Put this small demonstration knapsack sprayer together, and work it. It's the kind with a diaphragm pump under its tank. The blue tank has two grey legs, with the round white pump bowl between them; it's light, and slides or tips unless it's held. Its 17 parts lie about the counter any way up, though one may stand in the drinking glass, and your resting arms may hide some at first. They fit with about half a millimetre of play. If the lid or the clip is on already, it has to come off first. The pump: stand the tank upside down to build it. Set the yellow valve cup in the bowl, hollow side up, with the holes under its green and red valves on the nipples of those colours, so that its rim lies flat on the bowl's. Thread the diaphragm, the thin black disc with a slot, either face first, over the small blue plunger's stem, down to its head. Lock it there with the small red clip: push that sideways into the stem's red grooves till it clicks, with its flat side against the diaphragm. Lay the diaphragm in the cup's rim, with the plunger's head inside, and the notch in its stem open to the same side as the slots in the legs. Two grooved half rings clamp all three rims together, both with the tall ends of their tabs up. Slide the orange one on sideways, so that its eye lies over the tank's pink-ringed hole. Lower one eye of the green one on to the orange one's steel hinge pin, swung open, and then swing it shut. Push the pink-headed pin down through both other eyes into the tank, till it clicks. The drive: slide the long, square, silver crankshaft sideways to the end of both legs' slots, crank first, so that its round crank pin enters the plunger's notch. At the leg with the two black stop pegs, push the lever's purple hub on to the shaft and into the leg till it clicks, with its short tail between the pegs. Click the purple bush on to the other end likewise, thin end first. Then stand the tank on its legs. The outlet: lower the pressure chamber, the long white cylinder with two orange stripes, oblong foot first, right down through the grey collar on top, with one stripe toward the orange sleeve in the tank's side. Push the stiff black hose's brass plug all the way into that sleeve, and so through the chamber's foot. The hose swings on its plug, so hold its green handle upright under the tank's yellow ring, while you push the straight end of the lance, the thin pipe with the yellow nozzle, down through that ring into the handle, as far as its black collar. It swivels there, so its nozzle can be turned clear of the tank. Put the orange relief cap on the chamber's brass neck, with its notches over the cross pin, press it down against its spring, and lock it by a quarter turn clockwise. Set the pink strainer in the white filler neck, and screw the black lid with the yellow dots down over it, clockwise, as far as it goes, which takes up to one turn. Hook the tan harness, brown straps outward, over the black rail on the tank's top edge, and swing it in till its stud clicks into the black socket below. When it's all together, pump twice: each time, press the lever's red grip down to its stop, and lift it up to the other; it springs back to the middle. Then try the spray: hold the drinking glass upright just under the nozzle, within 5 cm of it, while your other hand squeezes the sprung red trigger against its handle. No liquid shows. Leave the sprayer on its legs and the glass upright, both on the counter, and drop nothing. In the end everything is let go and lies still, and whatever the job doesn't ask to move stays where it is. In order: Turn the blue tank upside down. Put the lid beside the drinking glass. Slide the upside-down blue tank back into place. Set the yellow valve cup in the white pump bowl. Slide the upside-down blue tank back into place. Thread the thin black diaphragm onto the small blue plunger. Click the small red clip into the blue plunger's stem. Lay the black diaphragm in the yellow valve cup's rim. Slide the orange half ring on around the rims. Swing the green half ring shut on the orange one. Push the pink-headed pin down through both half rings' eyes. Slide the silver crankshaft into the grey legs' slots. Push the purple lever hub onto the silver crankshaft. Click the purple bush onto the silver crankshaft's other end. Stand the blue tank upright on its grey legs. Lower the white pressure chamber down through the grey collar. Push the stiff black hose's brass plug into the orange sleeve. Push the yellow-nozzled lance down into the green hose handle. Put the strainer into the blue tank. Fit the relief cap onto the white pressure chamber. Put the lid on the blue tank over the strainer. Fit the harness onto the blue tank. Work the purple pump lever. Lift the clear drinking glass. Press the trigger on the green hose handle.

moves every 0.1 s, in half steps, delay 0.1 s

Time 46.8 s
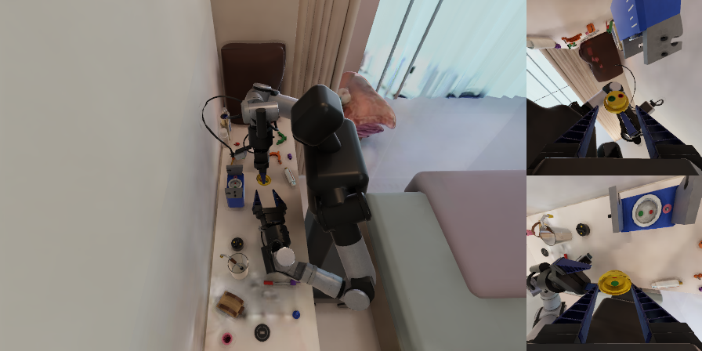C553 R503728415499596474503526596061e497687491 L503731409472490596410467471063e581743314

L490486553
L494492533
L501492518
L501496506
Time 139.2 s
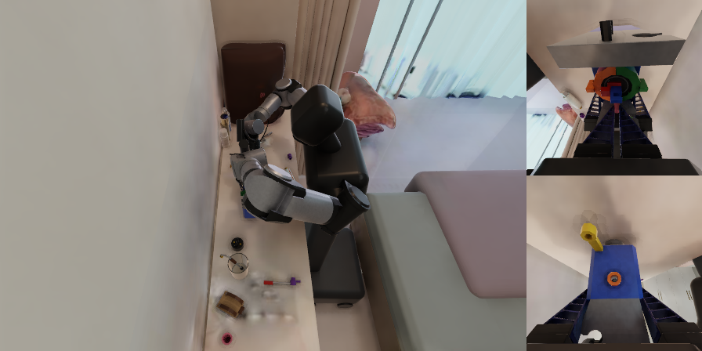C553 R490763422502571430600499503076e529703526 L490751426499596529400500497011e507650348

R500500500500500500524 L500502500498500498508
R499474526500500500521 L500500500498500500505
R500446555
R499454579509496504500 L500474492e505500476
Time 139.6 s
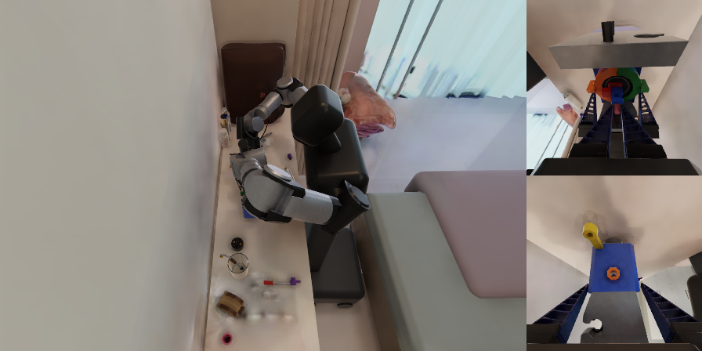C553 R490757427503571430600499503099e531699527 L490751426500596529400501497018e508650347

R505472591519490508500 L499448484e511494461
R509498610532484512493 L500440455498500502510
R515518625542478516493 L502442427493500505510
R518524628546476517490 L503460401490498508526
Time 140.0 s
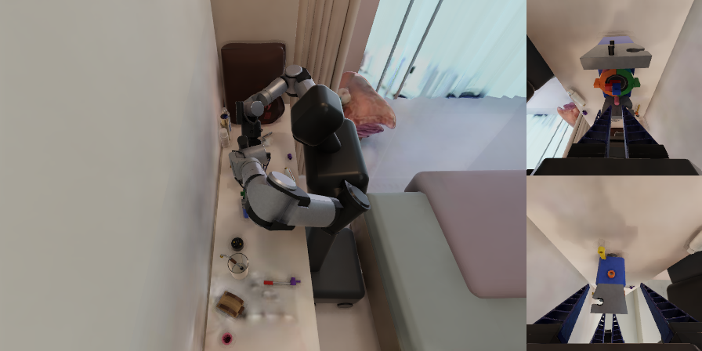C553 R492756449503585447599506516093e538687531 L490740416499597526400500497027e512649337

R518524628548476517494e535456509 L505474387488498510521
R520526628548476517491e538458505 L505512387501500506532
R522526627546476517494 L503540399517500505521
R522526628546474517491 L507582442539500497530
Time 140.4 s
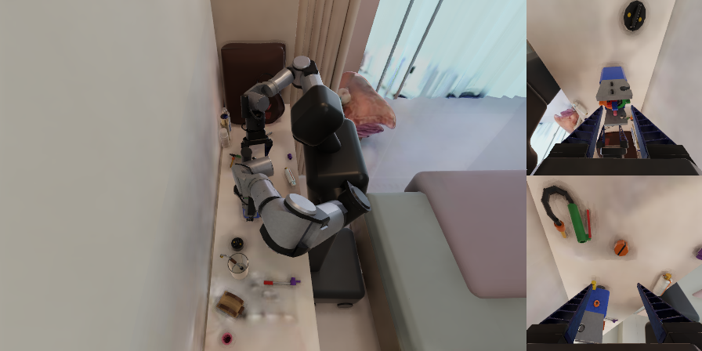C553 R495761476497598479593510536083e546676532 L489740394492596528400493496066e521652319

R522526627546474517494 L508602489556502494520
R524528627546476515491 L510614514563502490529
R527528625546476515494 L510598522555502488520
R519516571527486507500 L497574518542496492511
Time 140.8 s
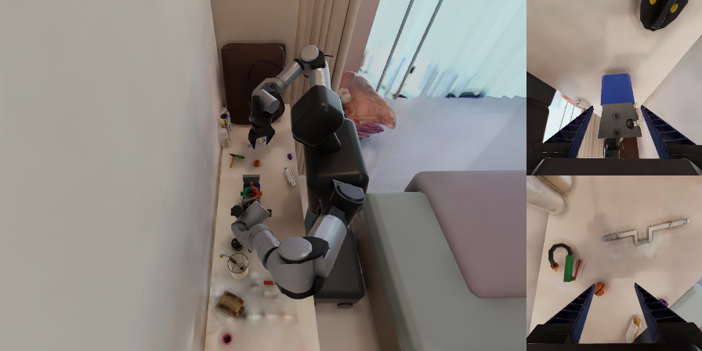C553 R498766504484598511583507556072e553664530 L491759397498577564400497500102e524669304

R523518572525486507494 L495542505521494496500e497560483
R516522607538478513494 L496516497505496497500
R525518572526488505500 L496498501
R517508516e496484491
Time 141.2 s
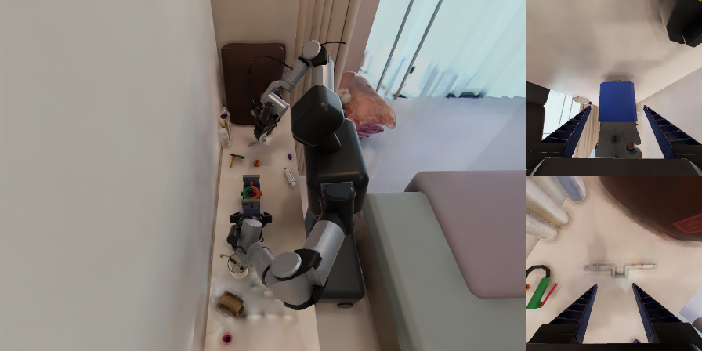C553 R501769519476593528576500565067e556657528 L490764397498571571400500497103e524679301

Re493488493
hold
hold
hold
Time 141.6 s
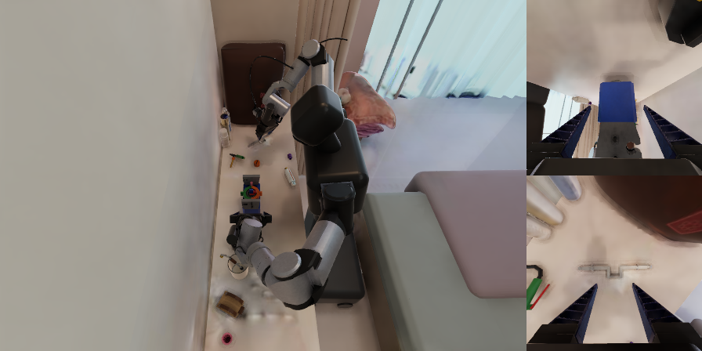C553 R502769519476593528576500565067e555657527 L490764397498571571400500497103e523679301

R495520505500500500483 L499514514
R491540513500500500483 L501530529500498500500
R493548517500502500491 L501542539
R493546517 L500546543
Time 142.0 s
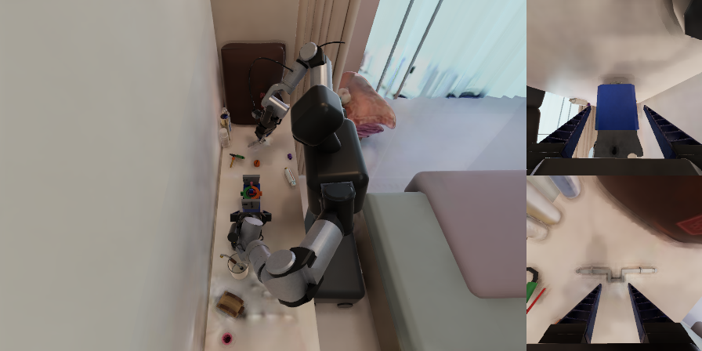C553 R500775521476593528576500565051e554661529 L490769403497571571400500496103e519681304

R496530511 L499538535500500498482
R498516508 L500528522500500498482
R501506506 L498514510500498500489
R502504502 L500504502
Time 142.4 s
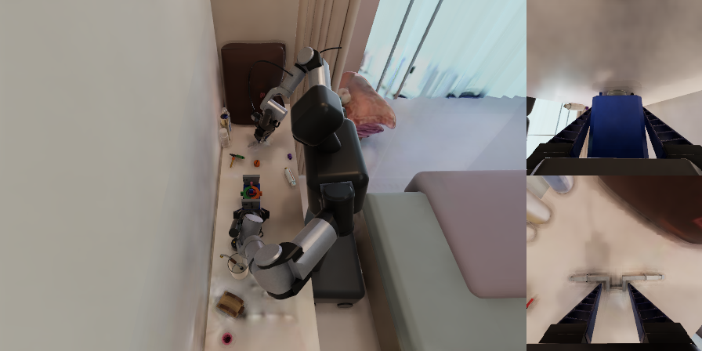C553 R499780522476593528576500565051e553667531 L490775408498571571400500496086e513685309

R502502502500500500460 L502500498500500500460
R502502502500500500460 L502500500500500500460
R502500502500500500463 L500500500500500500460
R502500502500500498466 L500500500500500500460
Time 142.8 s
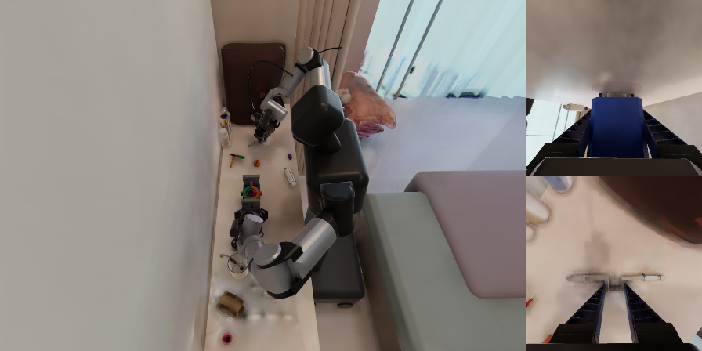C553 R499780522476593528576501565035e553667531 L490775408497571571400501496077e513685309

R502500502500500498466 L500500500500500500460
R500502502500500500466
hold
hold
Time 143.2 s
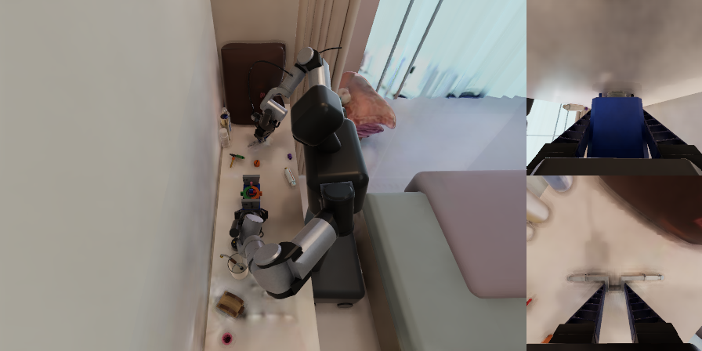C553 R499780522476593528576500565035e553665531 L490775408497571571400501496077e513685309

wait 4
R503468496
R502434492500498500490
R488416455500484500490
R485418420498474500490
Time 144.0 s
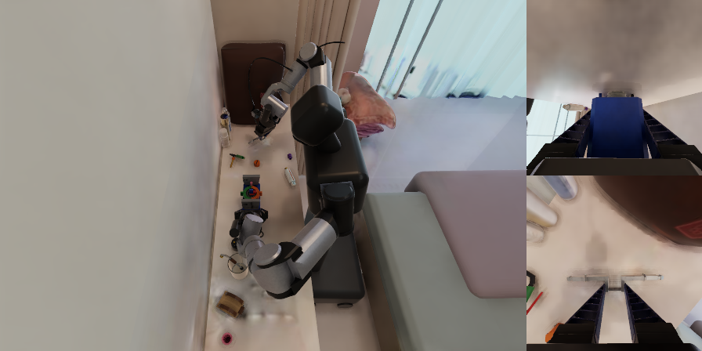C553 R500770519476593527574499567035e555659528 L490775408497571571400501496077e513685309

R483418397496468499490
R484418393494466499490
R483420387494464499490e492502500
R483420389496464501490e466560526
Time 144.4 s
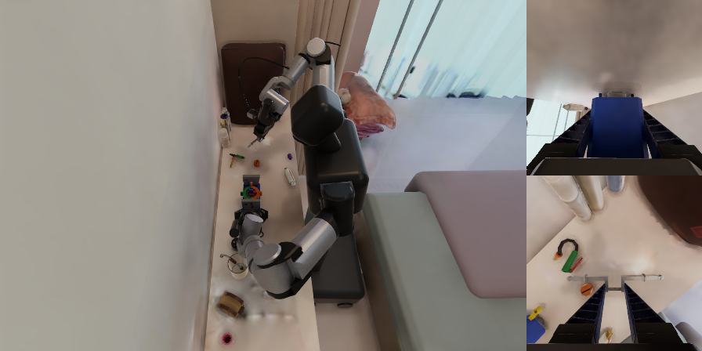C553 R497754497474595517557501582035e552661527 L490775408497571571400501496077e513685309

R483428385498464502490
R478436380498466502490
R472440358500460502490e307630446
R468442351504458503490e311548401
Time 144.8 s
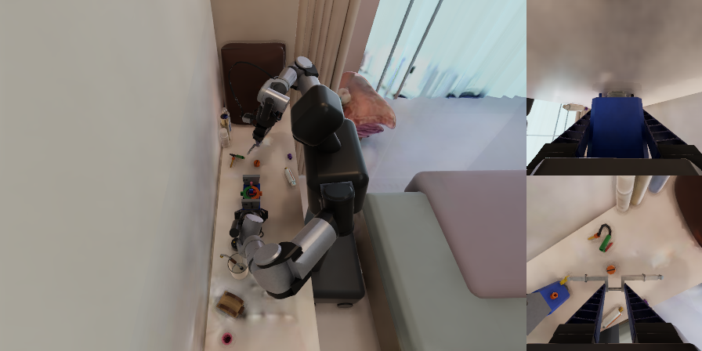C553 R495742475472596509538503592035e533681527 L490775408497571571400501496077e513685309

R470452360506462503490e349492385
R472464370504468501490
R471478376502474498490
R467490374502476498490e430476387
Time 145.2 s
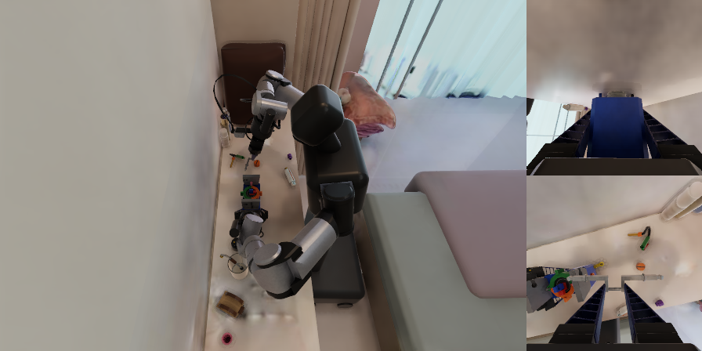C553 R489735446471596504515501599035e506684505 L490775408497571571400501496077e513685309

R465500375501478496490
R465506375501482496490
R471518388501484496490
R474526401499486496490e483484421
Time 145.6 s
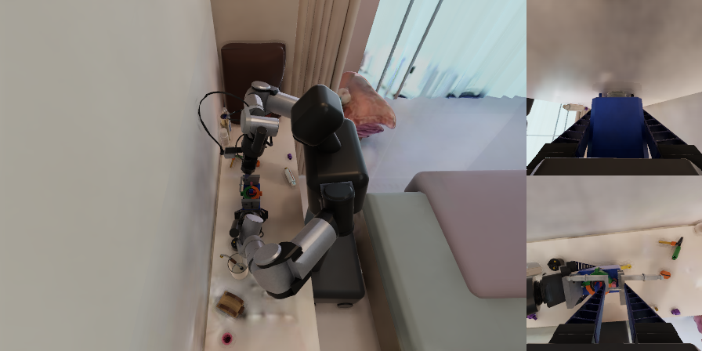C553 R482737421473596500500500600035e496683485 L490775408497571571400501496077e513685309

R490552447498494498490e494492466
R500572488
R507550503
R506516501
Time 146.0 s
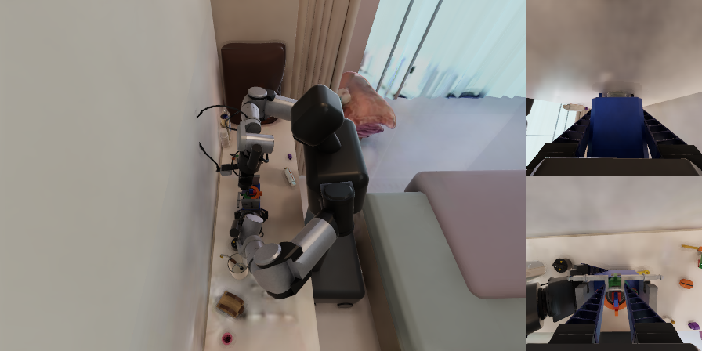C553 R481748415474597499498501600035e494684478 L490775408497571571400501496077e513685309

hold
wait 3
R504498501
R508498502498500498490
R506498501
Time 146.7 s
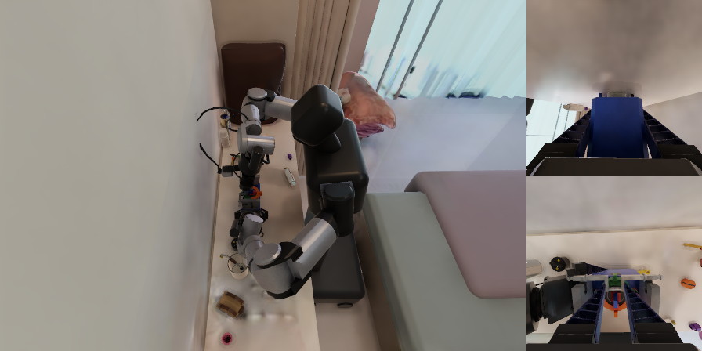C553 R482748414474597498497501600035e494684479 L490775408497571571400501496077e513685309

Re503480505
R508500502e504472503
R511500504
R516500503
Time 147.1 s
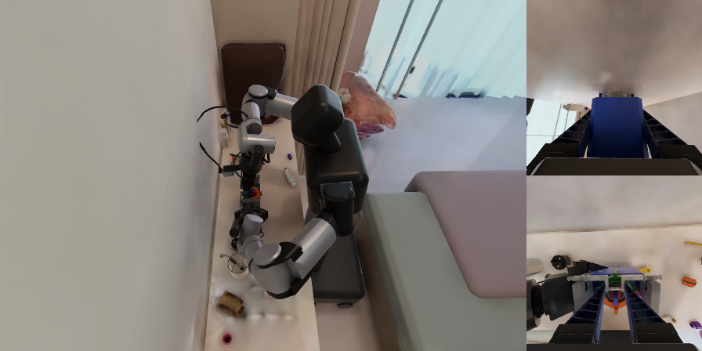C553 R483748415475597498498502600035e495681479 L490775408497571571400500496077e513685309

R516500501
R520500502e504472501
R522500500e506468501
R523500498 L494500499
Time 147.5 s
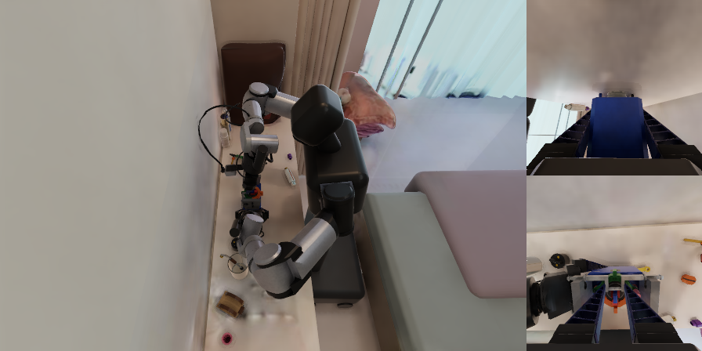C553 R486748415475597498498501600035e495678480 L491775408498571571400501497076e513685309

R513500498 L494500499
R506500499
hold
hold
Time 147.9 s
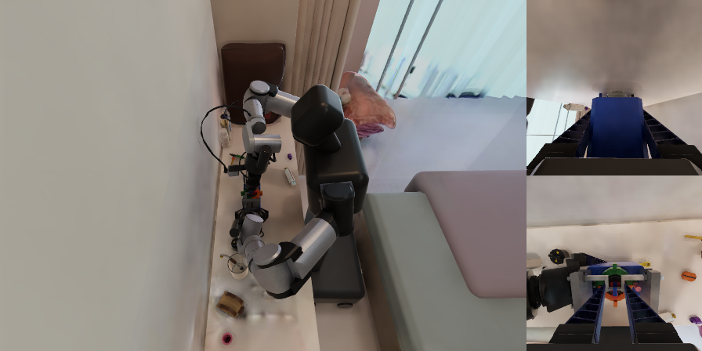C553 R488748415475597498498501600035e495677479 L490775408498571571400501496076e513685309

hold
R504500499500498498490
R504500499
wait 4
R502500500500498500514 L500500500500500500524
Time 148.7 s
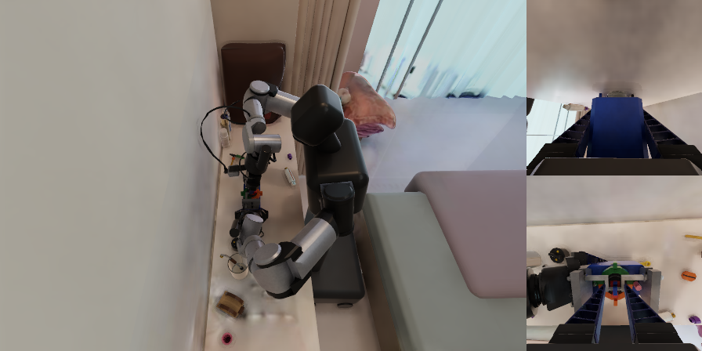C553 R488748415475597498497501600035e495677479 L490775408498571571400501496076e513685309

R502500500500498500510 L500500500500500500524
R502500500500498500508 L500500498500502500521
L508500500
L504500501
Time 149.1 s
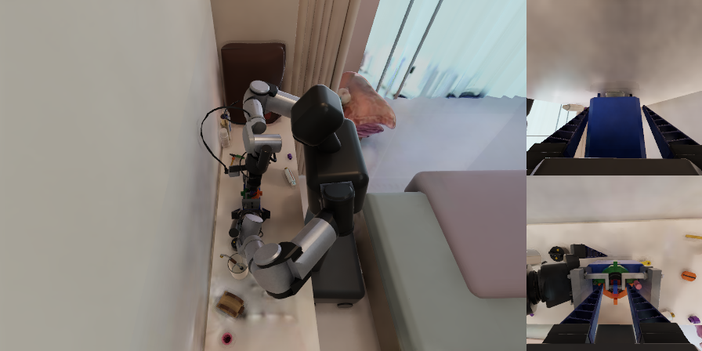C553 R489748415476597498496501600045e495677479 L489775408497571571400500496099e513685308

L506500501
L506500501
L507474475
L507450451
R502488502 L514448436493490493500
